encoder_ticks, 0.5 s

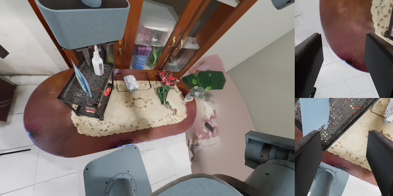R joints 64 90 -4 -72 107 89 55, 613 -33 498, 13 5 -99, 29 -96 0, 45. L joints -49 72 6 -62 -99 91 -14, 785 286 384, 0 0 -100, -48 -87 0, 42. Base. Head -27 68. Camera 339 -22 785, 30 -40 -86, -34 -89 30
2772,3071,2002,1234,3267,3058,2669,45,1489,2866,2121,1345,920,3084,1886,42,0,0,2048,1736,2822

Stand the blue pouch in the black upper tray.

2799,2864,1979,1027,3277,3045,2664,45,1489,2866,2121,1345,920,3084,1886,42,0,0,2048,1736,2823
